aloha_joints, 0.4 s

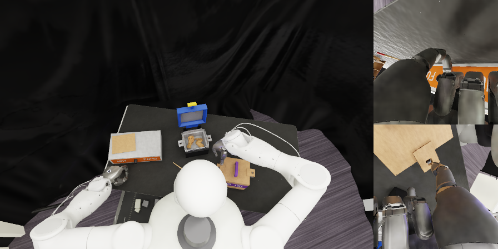R joints 101 -48 -20 103 -72 40 -16, 390 -141 170, -41 -9 -91, -87 -26 42, 55, tips -47 -66 205, -45 -134 203, -23 -72 106, -6 -78 95, 15 -80 89. L joints 95 -93 -48 100 -94 -19 4, 326 390 34, 11 -33 -94, 98 19 5, 0, tips -37 95 191, -37 102 192, -18 76 104, 0 81 93, 21 83 87. Camera 10 32 1243, 48 1 -88, 2 -100 0
[1.653, -1.625, -0.829, 1.741, -1.645, -0.329, 0.067, 0.00, -0.037, 0.095, 0.191, -0.037, 0.102, 0.192, -0.018, 0.076, 0.104, 0.000, 0.081, 0.093, 0.021, 0.083, 0.087, 1.759, -0.840, -0.342, 1.794, -1.263, 0.704, -0.274, 0.58, -0.047, -0.066, 0.205, -0.045, -0.134, 0.203, -0.023, -0.072, 0.106, -0.006, -0.078, 0.095, 0.015, -0.080, 0.089]

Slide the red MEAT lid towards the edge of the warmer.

[1.773, -1.669, -0.662, 1.771, -1.572, -0.064, 0.009, 0.00, -0.037, 0.095, 0.191, -0.037, 0.102, 0.192, -0.018, 0.076, 0.104, 0.000, 0.081, 0.093, 0.021, 0.083, 0.087, 1.759, -0.840, -0.342, 1.794, -1.263, 0.704, -0.274, 0.60, -0.047, -0.066, 0.205, -0.045, -0.133, 0.203, -0.023, -0.072, 0.106, -0.006, -0.078, 0.095, 0.015, -0.080, 0.089]
